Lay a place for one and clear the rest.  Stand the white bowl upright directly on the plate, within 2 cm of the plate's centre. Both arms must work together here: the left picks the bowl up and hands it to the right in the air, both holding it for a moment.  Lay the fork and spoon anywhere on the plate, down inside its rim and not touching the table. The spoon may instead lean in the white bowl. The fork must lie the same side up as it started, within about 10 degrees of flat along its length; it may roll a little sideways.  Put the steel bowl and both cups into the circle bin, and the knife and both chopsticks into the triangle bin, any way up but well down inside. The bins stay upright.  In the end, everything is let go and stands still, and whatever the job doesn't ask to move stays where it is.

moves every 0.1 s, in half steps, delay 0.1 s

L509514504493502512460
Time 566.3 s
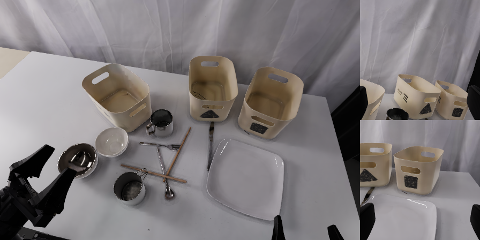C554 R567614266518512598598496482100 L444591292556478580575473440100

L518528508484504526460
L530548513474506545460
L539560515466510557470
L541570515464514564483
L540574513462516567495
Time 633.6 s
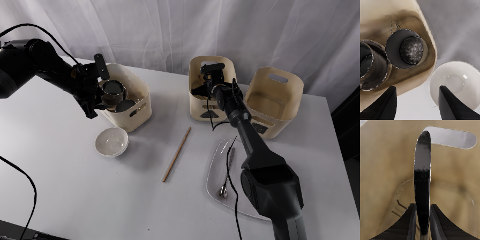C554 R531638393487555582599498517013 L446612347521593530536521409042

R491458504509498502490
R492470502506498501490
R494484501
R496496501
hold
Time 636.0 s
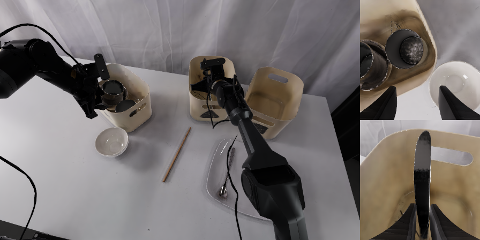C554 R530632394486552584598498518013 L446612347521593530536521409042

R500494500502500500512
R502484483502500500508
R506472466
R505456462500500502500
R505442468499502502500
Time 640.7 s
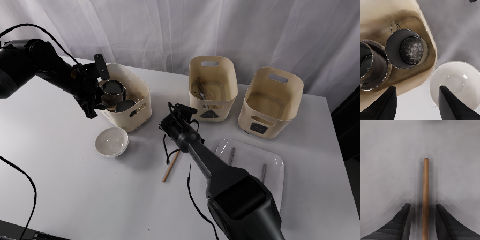C554 R507661344515593534591500459024 L446612347521593530536521409042

R505510497498502499476
R505508495498502499490
R503508495
R503508495
R503508495
R503508495
R503508495
R501506496
R503506495
R501478496500500500496 L496508474502504500500
R497446497 L494518450504508499500
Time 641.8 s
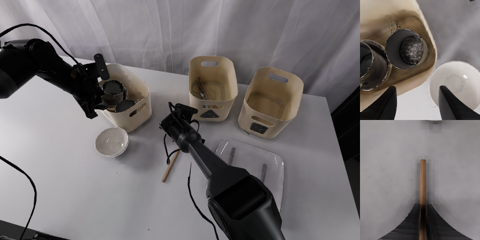C554 R508661344516593534591500458005 L445612346521593530536521409042

R487404489510492498496 L496536421506514499500
R473362482518484498496 L498546406508518498500
R459322491533472498496 L503572409507522496500
R453304501541464499496 L510590420507522496500
R465306519547460497496 L513598435507522496500
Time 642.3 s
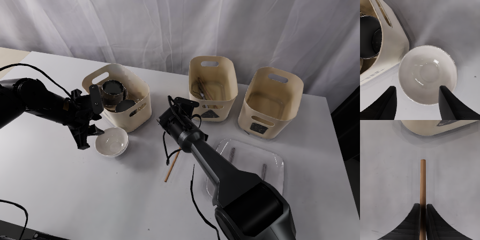C554 R507642341517589542594499465005 L444625327525592529525523406042

R480308538550460496496 L514594447508518498500
R500316562552460494496 L514576462508516498500
R516322574552462494496 L512562471506512499500
R527322588554464493496 L509534486505506497500
R532318593556464495496 L507516494
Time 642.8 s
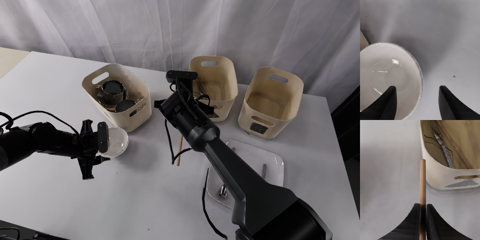C554 R509615352507574567599500489005 L446641317529591530514527405042

R535318596560464494496 L504506499
R535320596561466496496 L504502499
R538328600563466495496
R539340602564466493496
R540368599564466493496
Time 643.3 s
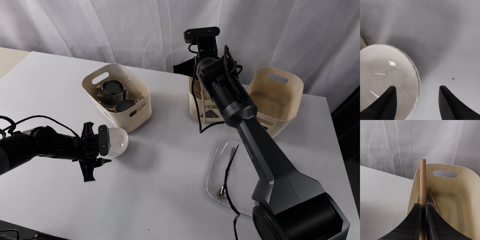C554 R521590375494547588599495510005 L446641317530590531515527405042

R539390596565468495496
R531438585555474499496
R523476573548480503496
R513526554529486508496
R506554544515488511496
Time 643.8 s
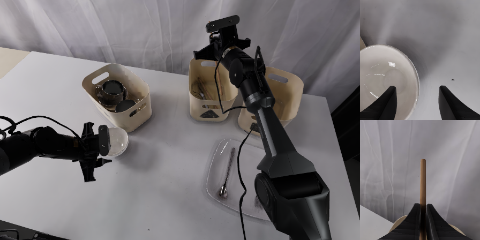C554 R530593394478523595596489525005 L446641317530590531515527405042

R502572524501492512496
R501580512493492512496
R499564502492496510496
R498546499494498508496
R496522499
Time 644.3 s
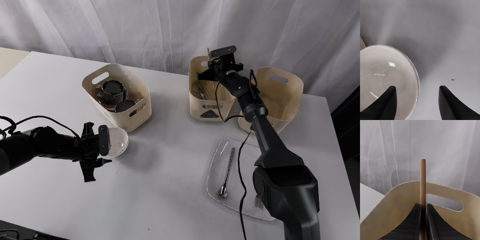C554 R532619396472533590595500530005 L446641317530590531515527405042

R496504501505500503496
R497488503509502502496
R497480505511502502496
R497466505513502501496
R497462505511502502496
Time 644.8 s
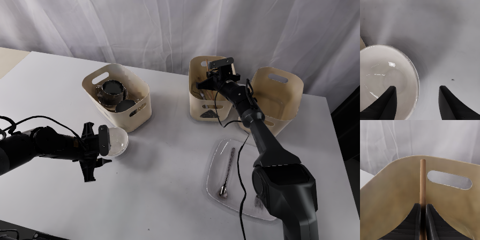C554 R532627396471534589595501530005 L446641317530590531515527405042

R497462503510502500496
R497462503508502500496
R497464503508500500496
R495462503508500500496
R495464503508500500496
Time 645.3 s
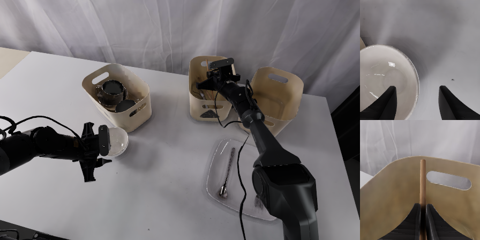C554 R532627396472534590596501530005 L446641317530590530515527405042

R497466503508500500496
R494468501506500501496
R494472501
R494478501
R494486499
R496498499
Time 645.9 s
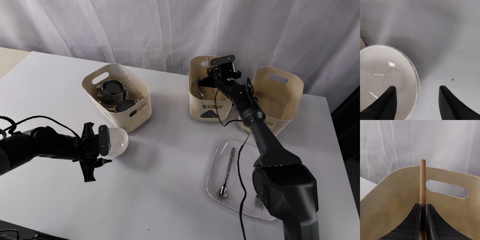C554 R532622396472531591596501529005 L446641317530590530515527405042

hold
hold
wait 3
R500500500500500500518 L502528510
R500498498500500500518 L504554518
R506492480500500500512 L505564521
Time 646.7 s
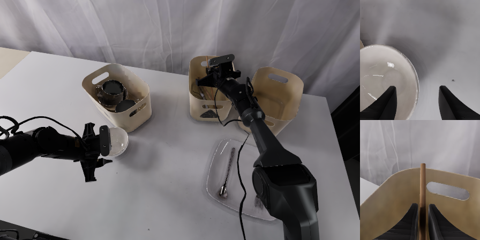C554 R531622396472531591596501530021 L447645318530591530515526405042

R511484460 L506558523
R512466446500496498500 L504532516
R515450443498494500500 L502512510
R506448421489484498500
R494454397479474499500
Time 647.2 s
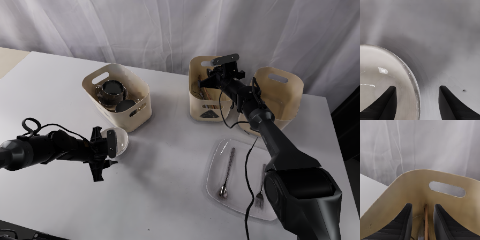C554 R533614386470532590595501532022 L447653321530590530515527405042

R476478372469464497500 L500500500500500500460
R468500356460460495500 L500500500500500500460
R464524348455458494500 L500500500500500500474
R465538346453458493500 L500500500500500500494
R466552348451458493521 L500500500500500500495
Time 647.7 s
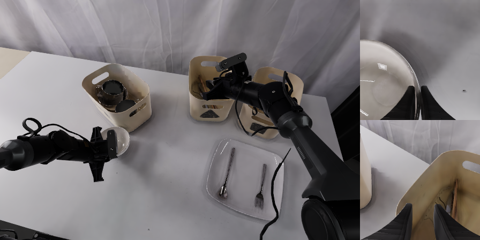C554 R526609358449552569583508555022 L447653321530590530514527405006

R468560347451460493521 L500500502500500500495
R472560357453462495509 L500500500500500500495
R474558366455466494500
R478548388464470494500
R481542404468476495500
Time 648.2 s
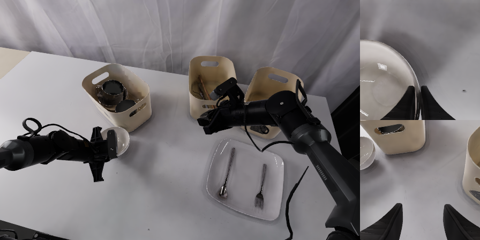C554 R521618331439570537568521570042 L447653321530590530514527405006

R485528438479484499500
R491516463488492501500
R493510479492494502500
R494508485494496501500
R495508487494496501500
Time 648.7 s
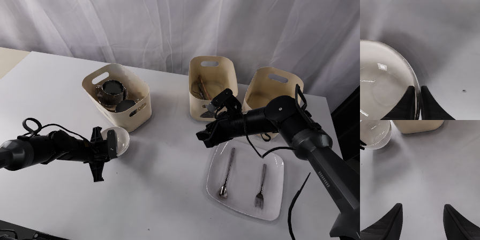C554 R520620325439573530564525572042 L447653321530590530514527405006

R495508489494498501500
R498508490494498501500
R498506492
R499504496
R500504498
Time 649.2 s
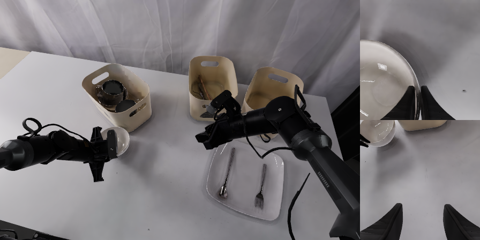C554 R519620323438574527563527573042 L447653321530590530514527405006

hold
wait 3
L501478498
L501456496
L508446471500506500495
L516446447501514498495
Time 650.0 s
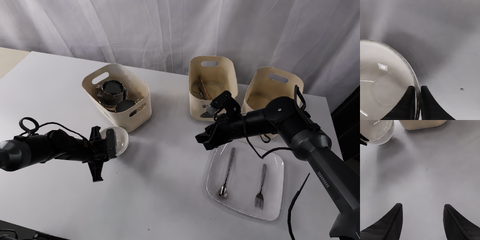C554 R519621323438574527563527573042 L447649319530591530515526405006

L551456428500530498495
L579466417498544499495
L616466433498558500495
L639462455502566500495
L655458478504570501495
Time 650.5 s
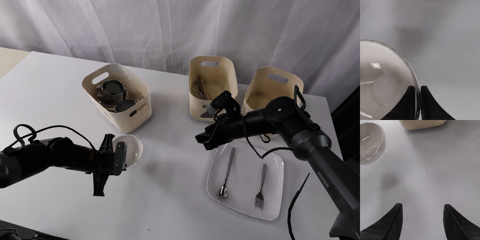C554 R519621323438574527563527573042 L466642305539591517484525404006

L659462485505572503495
L640464485505566503495
L624466487507560503495
L594470490507548503495
L574472493506540501495
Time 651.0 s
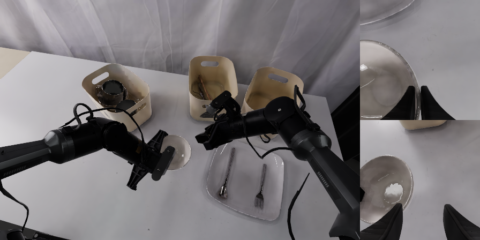C554 R519621323438574527563527573042 L495635303543590501445527421006

L540480497504524501495
L516488498502512501495
L502492500
L500494502
L500492502
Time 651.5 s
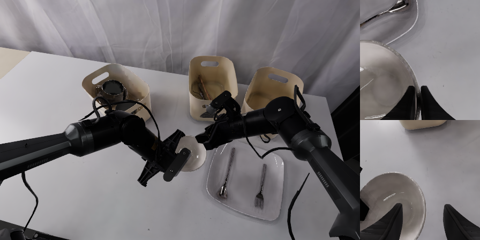C554 R519621323438574527563527573042 L500634302542591497437527427006

L501492504
L500494502
L500496502
hold
hold
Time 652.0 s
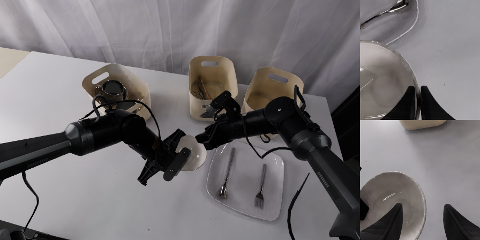C554 R519621323438574527563527573042 L500633303542591497436527428006

R489524505504500501500
R478546509507500503500
R474556512506500501500
R475554514506500501500
R484530512506500499500
R494512508506500499500
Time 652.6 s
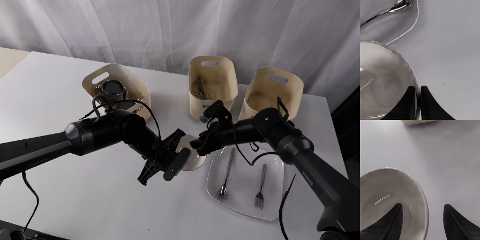C554 R514631323437573526563528573042 L500633303542591497437527428005

R499500506
R501496506
R501496506504500499460
R501498506504500499460
R501498504504500499474
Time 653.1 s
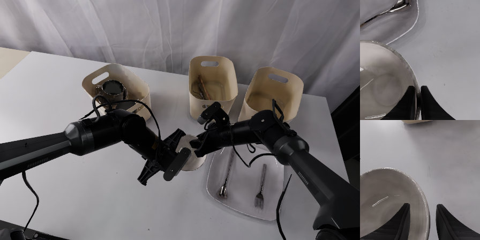C554 R515631324437573528563527573009 L500633303542591497437527428006

R499496502502498501492
R500496498502496500493
R500496498502496500494
R500496498502496500494
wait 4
L500500500500502500517
L500500500500500500517
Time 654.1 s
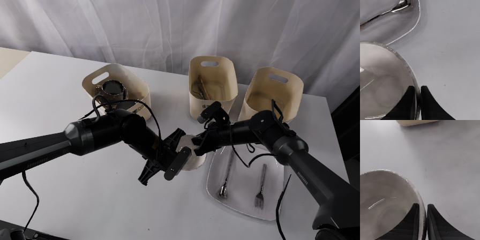C554 R514631325437573529563526573007 L500633303542591498437528428010

L493478497498496500512
R503498505498508500494 L485458495496492501500
R504498507498510500494 L472444496498492500500
R504498507499508502494 L462442497498492499500
R524502505498510500494 L422450500500492498500
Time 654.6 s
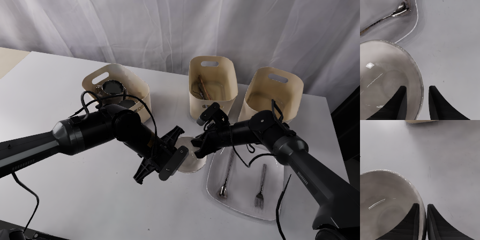C554 R514631323437573527561526575007 L497626302543590498435529430021

R543506500496512501494 L387456502500492500500
R578512490496514501494 L367464501500492500509
R602518480496512501494 L366468497500492500509
R622522475496512501494 L388474494498494499500
R628522469497510503494 L408480493498494499500
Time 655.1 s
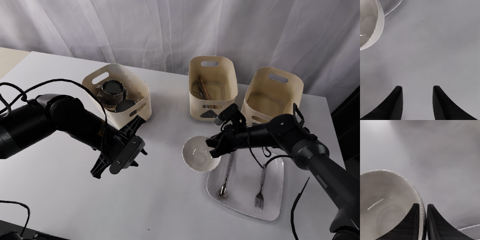C554 R531633323440573532569526568007 L471617304543590504437533429030

R631524465497510503494 L447490492495494497500
R631526463497508503494 L478496493495494497500
R615534466497508503494 L496500493493494497500
R601544468497506503494 L501500494493494497500
R572558473494504501494 L503500493493494497500
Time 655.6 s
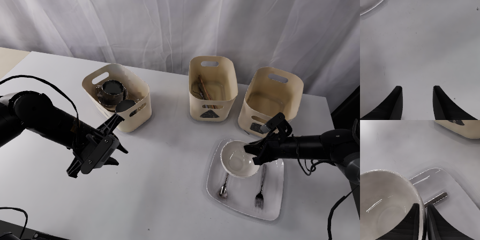C554 R560637319444573539576526560007 L465615303543590504437533430030

R548566476494502501494 L503500493493494497500
R520562481495498503494 L503500495496494499500
R505560488
R498550492
R495542495
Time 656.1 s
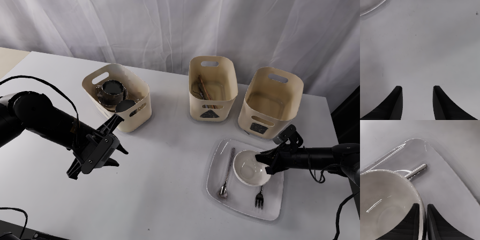C554 R566647317444574538576527560007 L465615303544590503440532427030

R495530495
R494520493
R494514493
R494514493
R494512493
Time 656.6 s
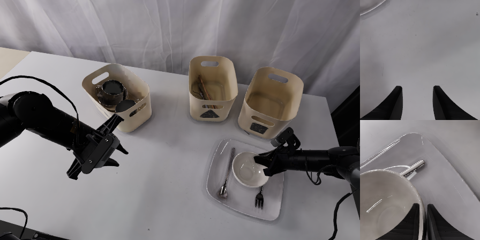C554 R566649317444574538576527560007 L465615303544590503440532427030

R494512493
R494510493
R497508495
R500504498
hold
hold
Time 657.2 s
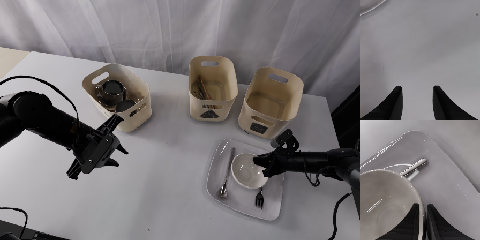C554 R566650316443573538576528559007 L465615303544590503440532427030

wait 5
R500500498500500500516
R500500498500500500516
R512478497500500500511
R521454495
R526434490506500499500
R525418484512500499500
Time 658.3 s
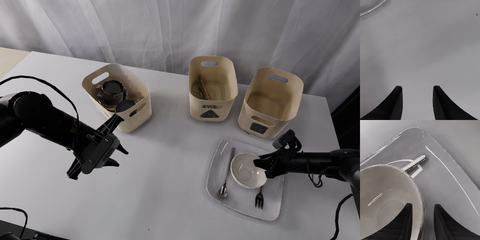C554 R568647315443573537576529559021 L465615303544590503440532427030

R518402463528500495500
R510390440539498493500
R501398436541498492519
R497410443540498495519
R496442466526498498509
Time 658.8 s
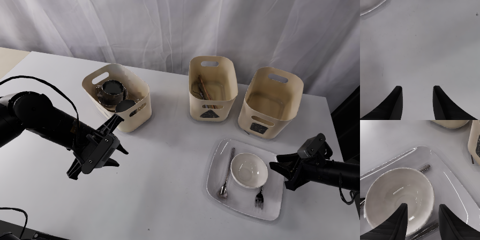C554 R572629304447566553577512562039 L465615303544590503440532427030

R494466485514498499500
R495482497506498501500
R496486499
R496486499
R494486499
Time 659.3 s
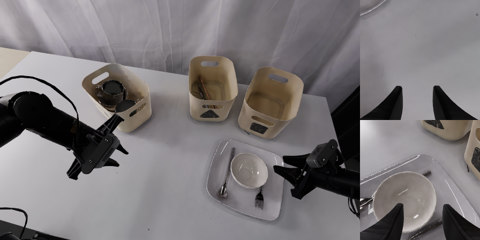C554 R572627303447563556577508563040 L465615303544590503440532427030

R496488499
R496492499
R498496500
hold
hold
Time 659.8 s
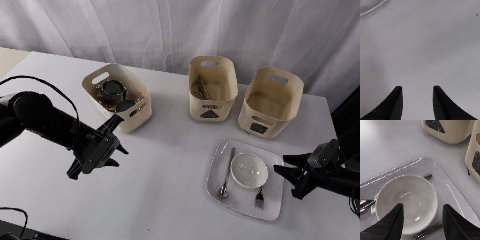C554 R571625303446562557576508564040 L465615303544590503440532427030

hold
hold
hold
hold
hold
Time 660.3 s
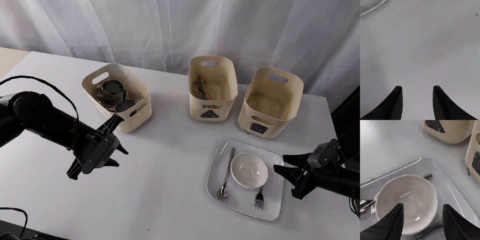C554 R571625303446562557576508564040 L465615303544590503440532427030

hold
hold
hold
hold
hold
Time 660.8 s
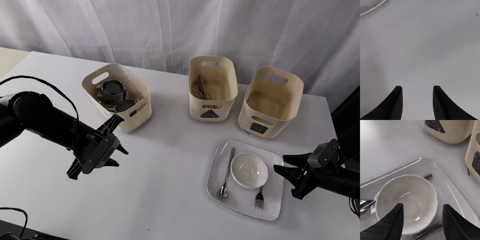C554 R571625303446562557576508564040 L465615303544590503440532427030

done
